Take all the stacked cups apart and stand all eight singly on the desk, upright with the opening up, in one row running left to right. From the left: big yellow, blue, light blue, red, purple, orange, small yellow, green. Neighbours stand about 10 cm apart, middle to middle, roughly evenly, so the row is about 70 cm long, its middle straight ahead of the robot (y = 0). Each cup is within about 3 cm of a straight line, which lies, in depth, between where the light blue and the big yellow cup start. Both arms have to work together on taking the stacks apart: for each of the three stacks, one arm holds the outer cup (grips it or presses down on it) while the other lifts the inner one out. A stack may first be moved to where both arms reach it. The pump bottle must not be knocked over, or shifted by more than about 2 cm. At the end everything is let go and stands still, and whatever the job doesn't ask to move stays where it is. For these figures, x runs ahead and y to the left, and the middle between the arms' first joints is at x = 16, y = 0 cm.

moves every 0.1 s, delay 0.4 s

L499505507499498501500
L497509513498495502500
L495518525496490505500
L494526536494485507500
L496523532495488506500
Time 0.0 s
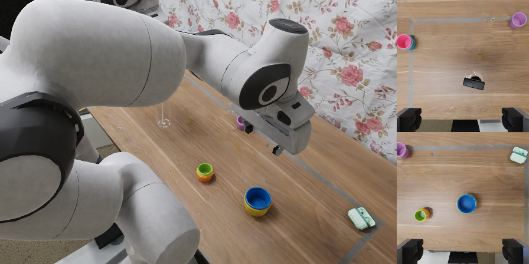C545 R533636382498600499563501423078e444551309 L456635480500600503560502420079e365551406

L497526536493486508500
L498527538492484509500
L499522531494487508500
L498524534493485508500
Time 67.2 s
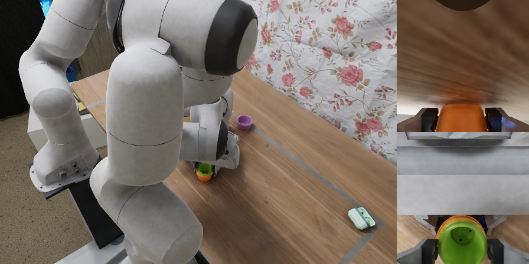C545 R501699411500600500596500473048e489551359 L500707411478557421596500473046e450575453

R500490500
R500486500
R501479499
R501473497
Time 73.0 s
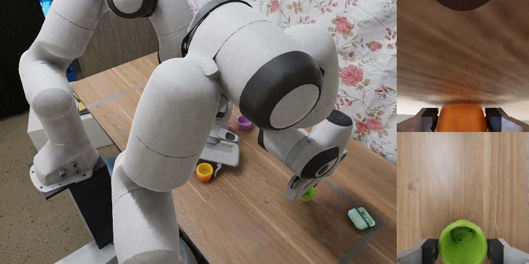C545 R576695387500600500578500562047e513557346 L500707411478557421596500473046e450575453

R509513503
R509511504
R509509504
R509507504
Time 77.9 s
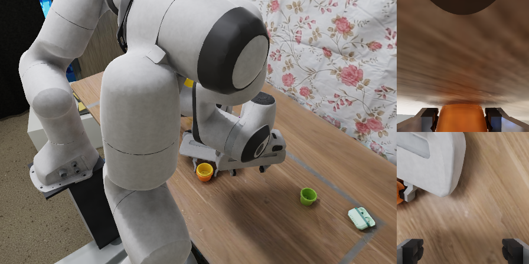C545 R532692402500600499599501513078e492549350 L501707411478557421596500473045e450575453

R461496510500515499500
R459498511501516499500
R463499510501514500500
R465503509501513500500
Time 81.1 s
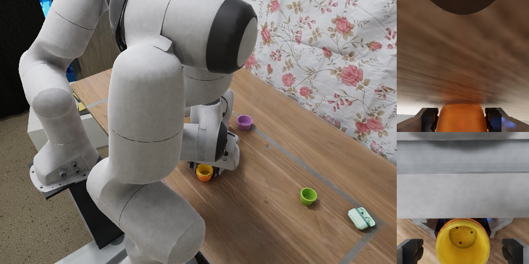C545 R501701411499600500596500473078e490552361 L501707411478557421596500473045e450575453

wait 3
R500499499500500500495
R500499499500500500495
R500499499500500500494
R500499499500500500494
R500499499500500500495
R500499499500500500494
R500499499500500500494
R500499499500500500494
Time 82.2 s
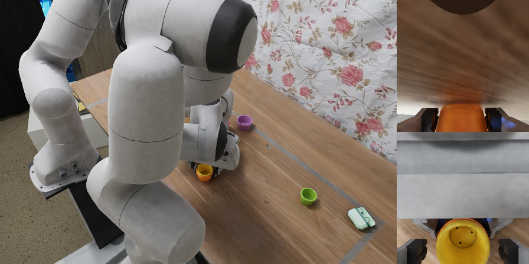C545 R501701411499600500596500473066e490552361 L501707411478557421596500473045e450575453

R500499499500500500494
R500499498500500500494
R500500498500500500494
R500500499500499500495
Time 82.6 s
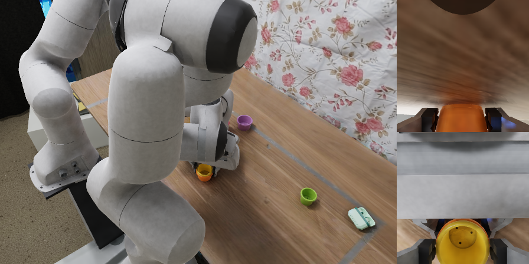C545 R501700411499600500596500473054e490552361 L501707411478557421596500473045e450575453

R500500500500499500495
R500497500500499500507
R500494500
R500487500
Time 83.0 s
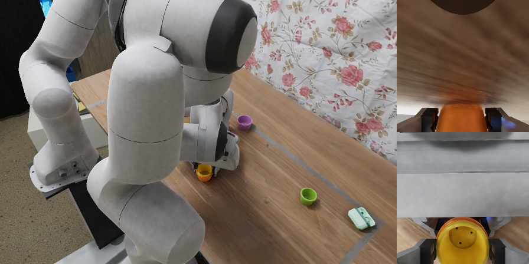C545 R501700411500600500596500473050e490552361 L501707411478557421596500473045e450575453

R501481499
R501469498
R501459497
R501456495
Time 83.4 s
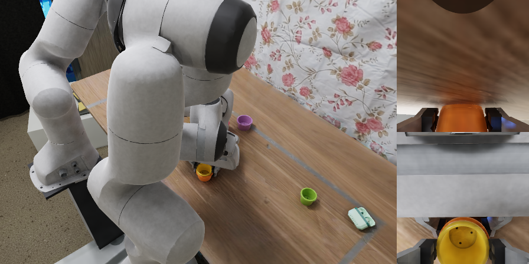C545 R500699411499600501596501472050e489551360 L501707411478557421596500473045e450575453

R500456493499498498500
R500469493499498498500
R499481494
R496492496
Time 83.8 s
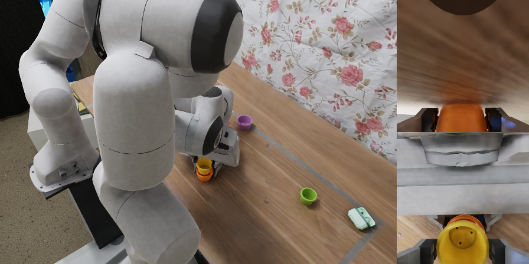C545 R500692412498600501596502471050e482548353 L501707411478557421596500473045e450575453

R495498498
R494500500
R494500501
R495500502
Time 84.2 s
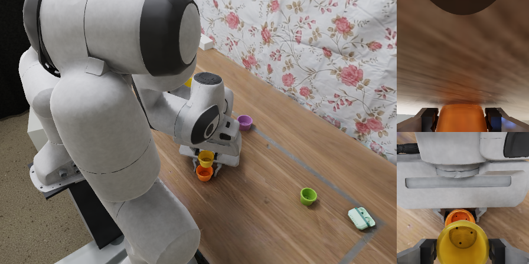C545 R502683411501600501596499472050e469545344 L501707411478557421596500473045e450575453

R497499502
R500499502
R501499502
R502499502
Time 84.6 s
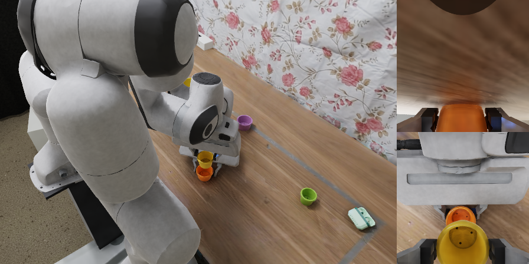C545 R501683410500600500596500473050e468545344 L501707411478557421596500473045e450575453

R502499502
R501499502
hold
hold
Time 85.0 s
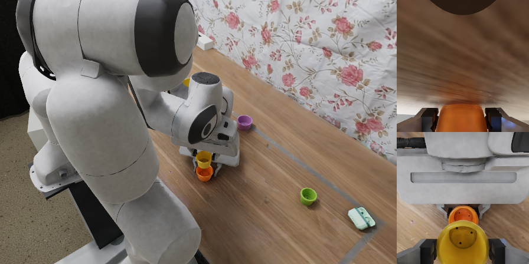C545 R500683410500600500596500473050e468545343 L501707411478557421596500473045e450575453

hold
hold
hold
R509501499500498500500 L504496501
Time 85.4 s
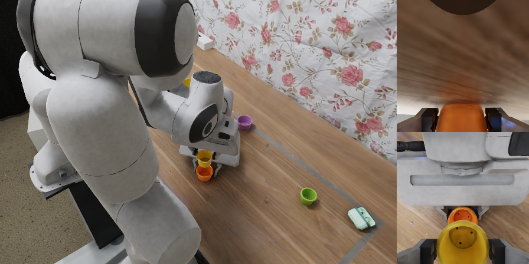C545 R500683410500600500596500473050e468545343 L501707411478557421596500473045e450575453

R519501499500495500500 L507492502
R533501498500490500500 L514489504500498500500
R544502498499486500500 L518488506500495501500
R540503498499487500500 L516489506500495501500
R542505499499485500500 L520490507500490502500
R543507500499483501500 L523491509499486503500
R537507500499484501500 L521492509499486503500
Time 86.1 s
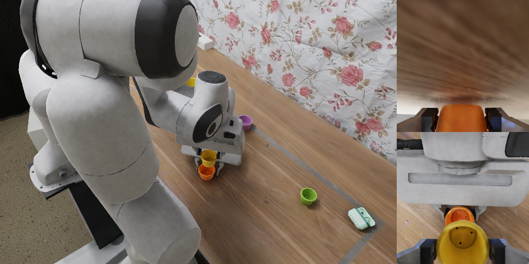C545 R505682410500600501598500479050e469545343 L503706412479558421596499474045e450575453

R541507500499483501500 L524494512500482503500
R544507500499480501500 L527495514500479503500
R535507501499483501500 L522497512501482502500
R539507501499482501500 L524496512501480502500
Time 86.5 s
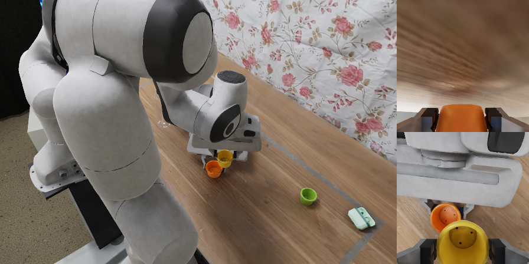C545 R516681409501600501600499491050e474545344 L508704413484557420598498479045e450575453

R541507501499480500500 L526496511500478503500
R534507501499484500500 L521496508500482503500
R538508500499482500500 L522496509500481503500
R542510500499480501500 L525496511500478502500
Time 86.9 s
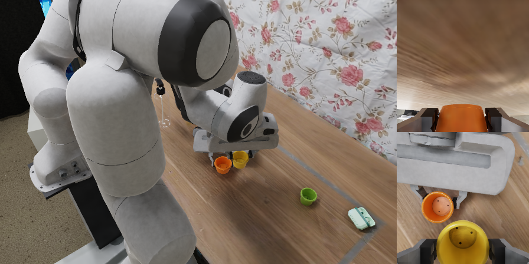C545 R528681408500600501599500510050e480546346 L516703416498557418600498497045e450575454

R535509501499483501500 L521497510500481502500
R539512500499483501500 L522497510500481502500
R542515501499481500500 L523497511500480503500
R536515501499484500500 L521497510500482503500
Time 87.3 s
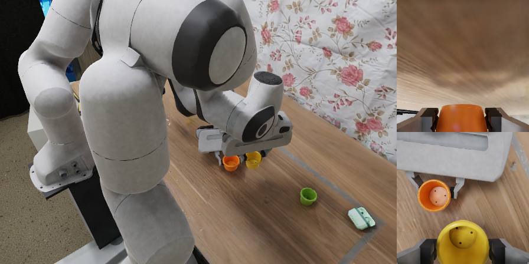C545 R538681408500600501596499527050e486547347 L523702418512557419599498514045e450575455

R537523501499484500500 L523498511499481503500
R537530501499483500500 L526498512499479502500
R532530502500485500500 L524499512499481502500
R527535504500487500500 L526502512499482502500
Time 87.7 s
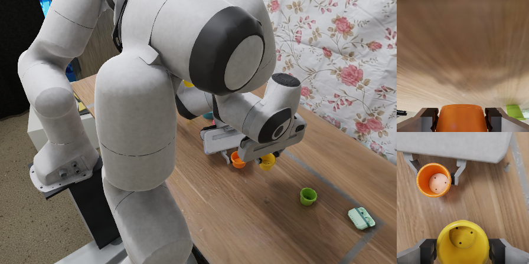C545 R549682407500600500590500543050e492549349 L530700420527557422595498531045e449575455

R521536505501489500500 L526505513499483502500
R516532506502491500500 L522506512499485502500
R511529506502494499500 L520510510499487502500
R509524506502496499500 L517513509500489502500
